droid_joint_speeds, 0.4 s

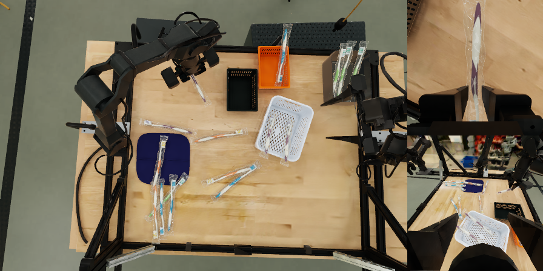R joints -28 58 58 -38 -31 -20, 58 -158 288, -13 84 -53, 99 14 -1, 79. L joints 44 110 79 -58 0 -77, 242 203 73, 0 -1 -100, -51 86 -1, 18. Camera -48 154 873, 10 0 -100, 3 -100 0

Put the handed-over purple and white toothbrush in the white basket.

[0.09, 0.20, -0.40, 1.27, 0.15, -0.32, 0.24, -0.16, -0.89, -0.70, 0.96, 0.48, -0.72, 1.00]
